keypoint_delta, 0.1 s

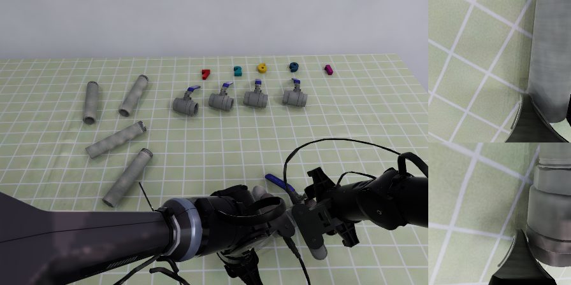R 190 527 244, -16 90 40, -40 -43 81, 43. L 22 521 155, 0 99 15, 46 14 -88, 32. Camera 551, -2 78 62, 100 2 0

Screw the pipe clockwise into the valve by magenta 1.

R500500500495495510505505490 L524515460460480602475451573
